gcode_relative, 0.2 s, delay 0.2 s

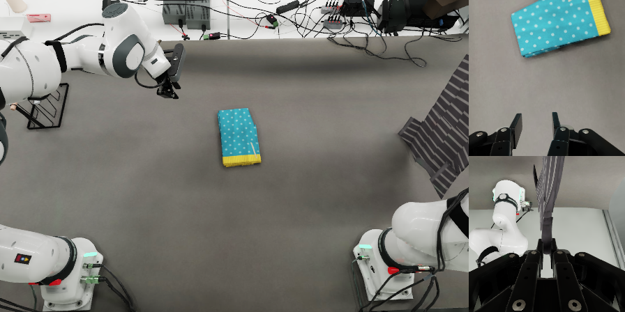R 374 -738 530, -69 -1 -72, 0 -100 2, 11. L 548 180 205, 0 -25 -97, -98 17 -4, 40. Camera -66 -7 1043, 39 -2 -92, -3 -100 1

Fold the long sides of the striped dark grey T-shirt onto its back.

T1 G91 G1 X0.0 Y0.0 Z0.0 A0.0 B0.0 C0.0 S0.0
T2 G91 G1 X0.0 Y0.0 Z0.0 A0.0 B0.0 C0.0 S39.2
